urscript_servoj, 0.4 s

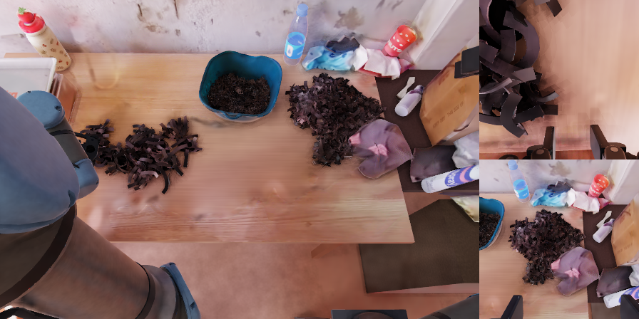R joints -72 -53 -111 -78 83 16, 373 -324 433, 51 1 -86, 1 -100 0, 88. L joints -56 -102 -137 -18 107 126, 397 469 23, 1 34 -94, -100 0 -1, 35. Camera 86 13 753, 43 0 -90, 0 -100 0
servoj([-1.2546, -0.9302, -1.9391, -1.3530, 1.4399, 0.2721]) # right
rq_move(0) # right
servoj([-0.9786, -1.7778, -2.3990, -0.3061, 1.8638, 2.1975]) # left
rq_move(152) # left

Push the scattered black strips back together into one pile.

servoj([-1.1521, -1.8341, -2.2940, -0.4096, 1.8987, 2.0206]) # left
rq_move(151) # left
